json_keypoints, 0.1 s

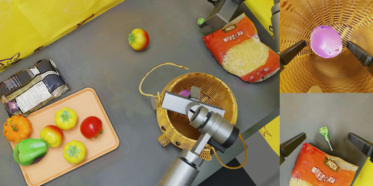R 597 -347 69, 28 11 -95, 38 -92 1, 86. L 402 -114 66, 24 -23 -94, -78 -62 -4, 83. Camera 287 146 1116, 21 -14 -97, -57 -82 0
{"right": {"points": [563.3, -359.8, 183.0, 576.9, -298.1, 68.0, 617.3, -396.1, 69.1]}, "left": {"points": [373.4, -85.8, 178.8, 361.3, -145.6, 63.3, 442.2, -81.6, 67.9]}}

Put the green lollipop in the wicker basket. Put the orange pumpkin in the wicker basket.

{"right": {"points": [563.4, -359.9, 183.0, 576.9, -297.9, 68.0, 617.6, -396.6, 69.1]}, "left": {"points": [373.5, -85.6, 178.8, 361.3, -145.5, 63.4, 442.2, -81.7, 67.8]}}
